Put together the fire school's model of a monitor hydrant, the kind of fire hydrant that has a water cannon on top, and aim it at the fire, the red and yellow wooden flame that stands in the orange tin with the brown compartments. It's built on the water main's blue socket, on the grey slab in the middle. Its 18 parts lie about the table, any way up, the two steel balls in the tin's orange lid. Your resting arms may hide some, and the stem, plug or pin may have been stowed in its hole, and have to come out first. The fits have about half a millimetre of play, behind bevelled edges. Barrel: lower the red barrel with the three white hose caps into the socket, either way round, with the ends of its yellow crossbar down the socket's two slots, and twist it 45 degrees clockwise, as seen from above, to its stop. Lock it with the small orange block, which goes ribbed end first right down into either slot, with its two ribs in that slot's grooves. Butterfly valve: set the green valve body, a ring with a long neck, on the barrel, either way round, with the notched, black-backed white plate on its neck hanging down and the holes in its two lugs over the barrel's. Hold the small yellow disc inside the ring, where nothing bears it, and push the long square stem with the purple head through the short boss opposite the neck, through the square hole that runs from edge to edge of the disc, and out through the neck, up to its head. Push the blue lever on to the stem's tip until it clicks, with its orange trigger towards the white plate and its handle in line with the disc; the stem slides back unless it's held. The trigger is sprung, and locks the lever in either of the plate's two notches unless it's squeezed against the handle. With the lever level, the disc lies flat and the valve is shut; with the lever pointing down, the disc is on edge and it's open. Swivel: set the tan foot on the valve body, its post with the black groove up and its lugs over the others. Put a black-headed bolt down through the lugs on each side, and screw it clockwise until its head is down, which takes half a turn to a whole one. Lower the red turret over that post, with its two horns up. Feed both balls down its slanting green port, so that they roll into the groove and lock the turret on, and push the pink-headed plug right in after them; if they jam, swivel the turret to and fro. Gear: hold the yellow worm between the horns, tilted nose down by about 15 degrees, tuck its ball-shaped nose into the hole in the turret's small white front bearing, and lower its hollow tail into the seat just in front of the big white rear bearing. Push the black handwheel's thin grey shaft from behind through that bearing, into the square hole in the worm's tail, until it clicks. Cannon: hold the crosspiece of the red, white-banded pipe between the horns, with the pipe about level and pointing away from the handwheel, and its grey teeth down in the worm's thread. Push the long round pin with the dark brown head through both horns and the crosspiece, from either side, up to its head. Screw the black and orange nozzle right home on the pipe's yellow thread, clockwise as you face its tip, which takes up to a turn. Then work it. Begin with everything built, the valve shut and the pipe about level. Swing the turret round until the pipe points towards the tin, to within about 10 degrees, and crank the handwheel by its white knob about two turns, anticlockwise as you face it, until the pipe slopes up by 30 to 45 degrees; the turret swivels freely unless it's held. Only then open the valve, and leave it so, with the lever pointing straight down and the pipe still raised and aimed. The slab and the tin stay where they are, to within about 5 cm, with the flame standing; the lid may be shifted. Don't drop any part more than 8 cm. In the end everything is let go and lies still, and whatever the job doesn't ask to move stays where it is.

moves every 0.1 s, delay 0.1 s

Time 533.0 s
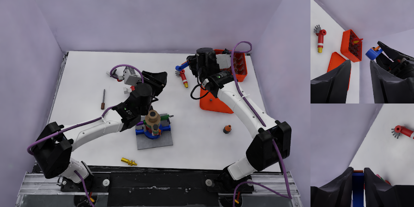C559 R541671406503546589539581457015 L507668385523510597545411498030

R494530469469490502490 L486514483504513528500
R493534470468491502490 L487513483504514528500
R492539470467492502490 L487514482505514528500
R492541469466493503490 L488514483505514527500
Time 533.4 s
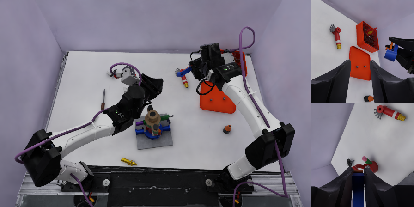C559 R541673398495565576542570443015 L504671380532514594565425489030

R493538468466494504490 L488515483506515527500
R494535467467495505490 L487516483506515527500
R494533466467496505490 L487514484506513524500
R493532465467497506490 L487511486506512520500
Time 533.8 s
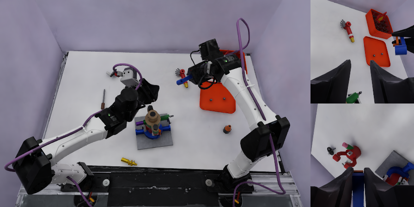C559 R540681390489583554544553428015 L500674374540518590580444476030

R493531466467498506490 L487512486507512520500
R493529466467500507490 L487514486507513521500
R494528466467501507490 L488516485508515523500
R494527465467502508490 L489516484509516523500
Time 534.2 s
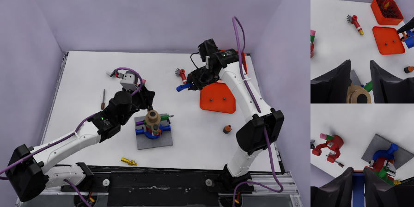C559 R539687381484594531544534417015 L496676370545521587586463464030

R493526465467503508490 L489517484510516523500
R493524465467503509490 L489517484510517523500
R492523465467504509490 L490517484511517523500
R492523465466505509490 L490517485511517523500
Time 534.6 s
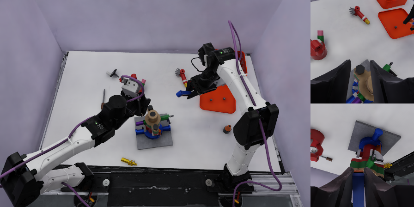C559 R538692373478597506540515410015 L493680365553525581585486449030

R492523464465507509490 L490518485511518522500
R492525462464507509490 L490518485512518522500
R493526462464508509490 L490519485512518521500
R493523463464509509490 L491519484513519520500
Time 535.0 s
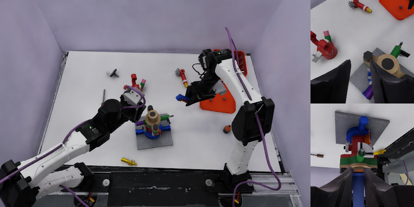C559 R537697366470594485536496407015 L489685360559529575577509436030

R492518468468509508490 L491519485513520519500
R491513473471509508490 L491519485513520519500
R490509476474509508490 L492520485514520518500
R490508477474509507490 L494521484514521518500
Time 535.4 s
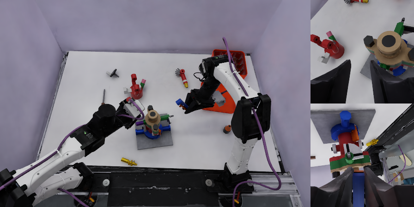C559 R536701360464588469531480407015 L486689356565532569563529428030

R491511475471510507490 L494522485515521517500
R492515472467512508490 L494522485515521516500
R493517470465513508490 L495523486516522515500
R493517471464514508490 L495524485516522515500
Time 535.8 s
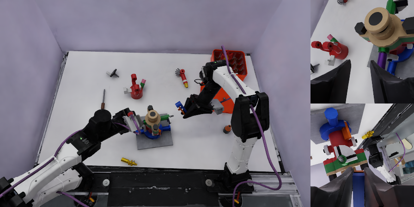C559 R534704355456580459527468409015 L483695351570535562543548424030

R491514474465515508490 L498521488518522513500
R490513475465516508490 L501518491519522511500
R491513478466517507490 L504520494513517507500
R491513481467517507490 L507520497508512504500
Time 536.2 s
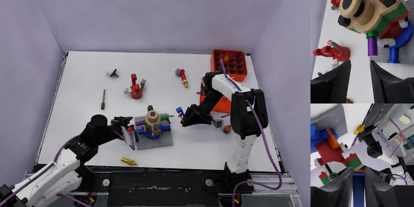C559 R533710347447564445521447418015 L480703348575538554520564426030

R492508488474514505490 L509512499504508501500
R492508489473515505490 L508505500502505499500
R493507490474515504490 L506499501502504498500
R494506490474513503490 L505497500501503497500
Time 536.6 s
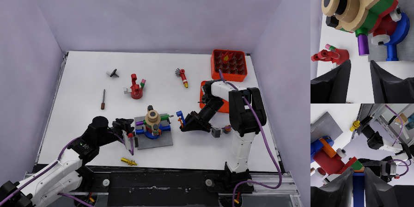C559 R532714343438551440515433427015 L480708347577540550510569429030

R495507492474513503490 L504497500501503497500
R495505494476512502490 L504498499500502497500
R496506493475513502490 L504499499500502497500
R496503495479510501490 L502501500
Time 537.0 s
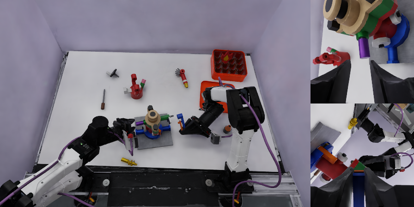C559 R532717340431539439511422438015 L481708347579538548509570430030

R497503497480510501490 L501502500
R497504499480509501490
R498506498478510500490
R498506498479509500490 L499502500
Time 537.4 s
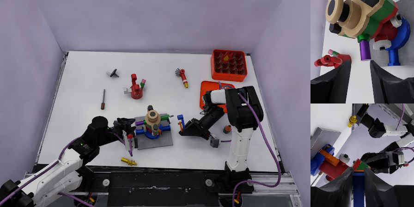C559 R531718339427533440509418444015 L482707347580536547510571430030

R498502498482507500490 L498502500
R498499498485506500490 L499502500
R498498498486505499490
R498498498486505499490
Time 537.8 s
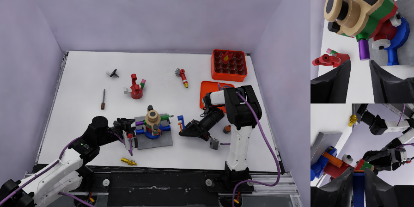C559 R531720339425530441507415448015 L482708347580537548510570429030

R499498498486504499490
R499498498487504499490
R500497497489502499490
R500496497493501500490
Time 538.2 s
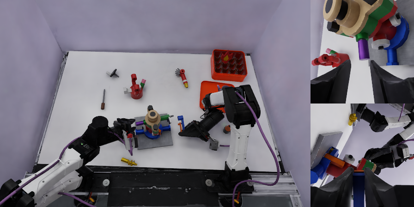C559 R531721339424526441505411454015 L482708347580537547510570429030

R500496498496500500490
R500498499
hold
hold
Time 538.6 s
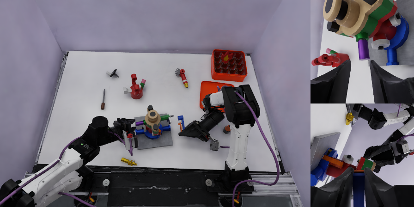C559 R531719339423523440504409459015 L482708347580537547510570429030

hold
hold
L504499504501493499500
L509498508503486497500
L512500509503487498500
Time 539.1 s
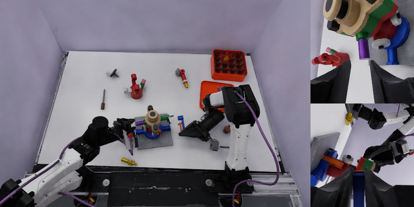C559 R531719339423523440504409460015 L482708347579537549511570429030

L510500512503489498500
L504499516502490498500
L502495513503493497500
L504493510503496497500
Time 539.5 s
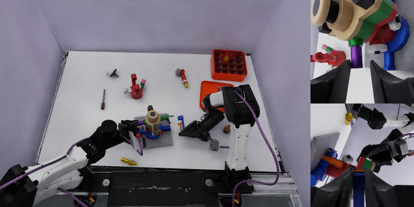C559 R531719339423523440505409459015 L485712349574539555515569429030

L505495507502498497500
L506500506
L506501505501499499500
L505498504
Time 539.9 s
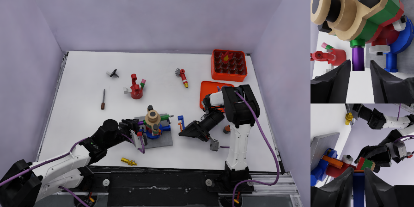C559 R531719339423523440505409459015 L486714350573539556517569429030

L504495503
L503493502502500498500
L503493502502500498500
L503493502
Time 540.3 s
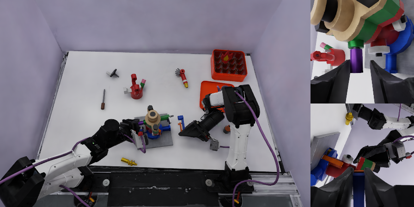C559 R531719339423523440505409459015 L486714351572540556517569429030

L503493502
L503494502
L503494501
L502495501
L501497501
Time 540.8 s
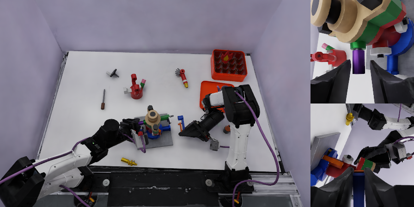C559 R531719339423523440505409458015 L486714351573538557518569430030

L501497501
L501497501
L501497501
L501498501
L501498501
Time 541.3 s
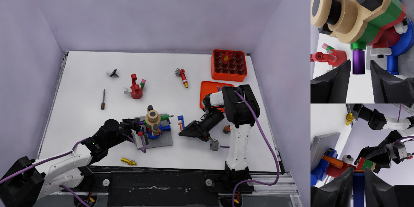C559 R531719339423523440505409458015 L486713351573538557518569430030

L501498501
L501498501
L501498501
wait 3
L500500500500500500471
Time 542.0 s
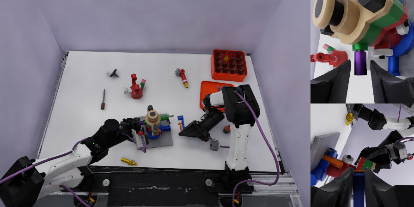C559 R531719339423523440505409458015 L487713351573538557518569430030

L500500500500500500471
L500500500500500500482
L500500500500500500485
L499500500500500500485
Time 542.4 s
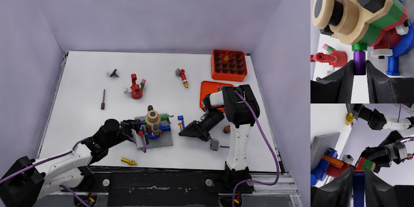C559 R531719339423523440505409458015 L487713351573538557518569430017

L499500500500500500484
L501502497495501499490
L502505495489501498490
L503507492483502497490
L504509489480504497490
L504509489476504495490
L503507489473504494490
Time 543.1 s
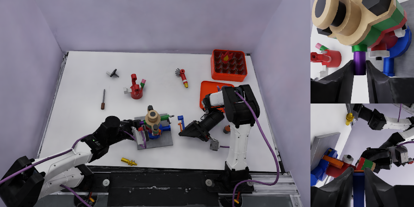C559 R531719339423523440505409458015 L487713351574542553521561423017

L503506488470504493490
L503506487469504493490
L502505487469504492490
L502504487469504492490
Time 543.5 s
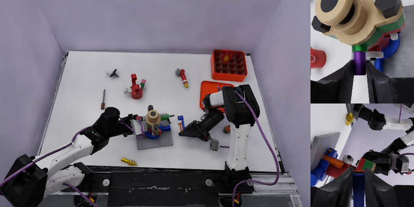C559 R531719339423523440505409458015 L488713351577548542524539411017

L502504487468504492490
L502503487469503492490
L502502487469503492490
L502501487469503492490
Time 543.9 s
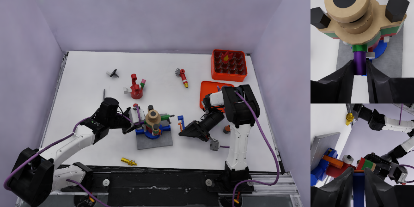C559 R531719339423523440505409458015 L488713351581552529526512404017

L502501488469503492490
L501500488469503491490
L501500491474502492490
L500500495478501494490
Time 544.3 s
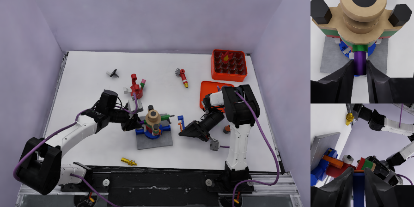C559 R531719339423523440505409458015 L488713350584552515526484405017

L500500498482501495490
L500500498488501496490
L499500498493501497490
L499500499497500499490
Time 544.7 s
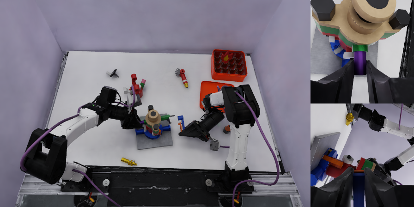C559 R531719339423523440505409458015 L488713350587550506525468409017

L500500499
hold
hold
R502499502501496500490
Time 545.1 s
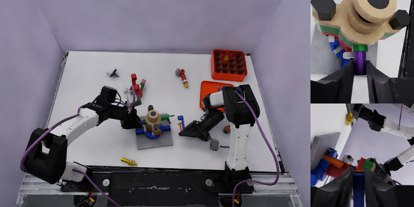C559 R531719339423523440505409458015 L488713350587549506526467409017

R503498504501492501490
R503499507502492500490
R503498505501493500490
R503495502499495499490
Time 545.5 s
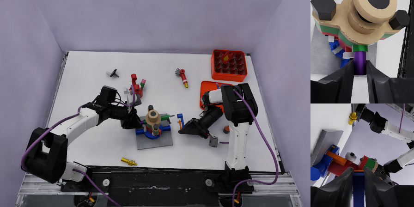C559 R531721342426526438507412453015 L488713350587549506525466409017

R502494501498496499490
R502494499497497498490
R499493496495497499490
R497493494494497499490
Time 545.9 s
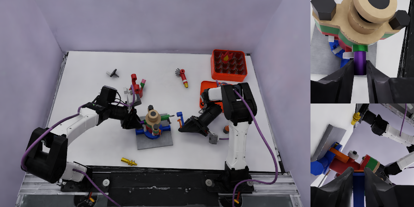C559 R531722345427530438509414449015 L488713350587549506525466409017

R497493494494498499490
R497493493493498499490
R498492493493498499490
R498492493493498499490
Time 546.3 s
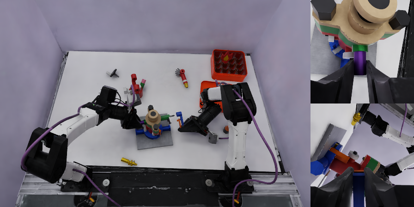C559 R531722345428530437509415449015 L488713350587549506525466409017

R499492493493498499490
R499492493493499499490
R499492493493499499490
R500492494493499499490
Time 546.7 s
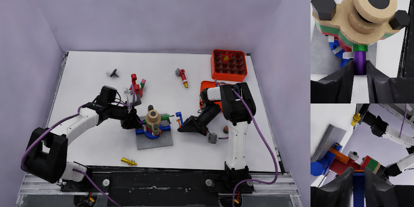C559 R530722345428530437509415449015 L488713350587549506525466410017

R500492494493499499490
R501492495493500499490
R501491495493500499490
R501491495493500499490
R501491495493500499490
R500491494493503500490 L498501498502506500490
R498490493493505501490 L497503497504511501490
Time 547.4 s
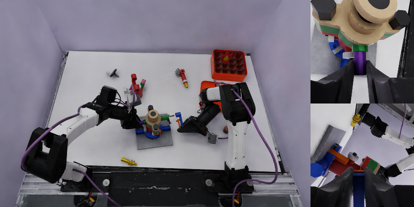C559 R530722344429530436510415449015 L488713350587549505525466409017

R497490491492506501490 L498502500505512501490
R497489492493507502490 L499501502505510501490
R496488494495508502490 L499500503504508500490
R496488494497507502490 L499501502503506500490
